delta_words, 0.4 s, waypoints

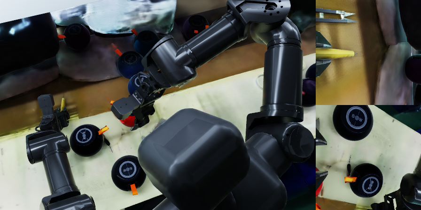R -97 815 401, -42 89 -14, -63 -17 76, 42. L -418 1002 546, -10 61 78, 99 -1 14, 17. Camera 1020, 0 87 50, 100 0 0

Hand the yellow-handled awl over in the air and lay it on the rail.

R tipaway 0 open 1 L left 2 near 1 tipleft 1 close 17
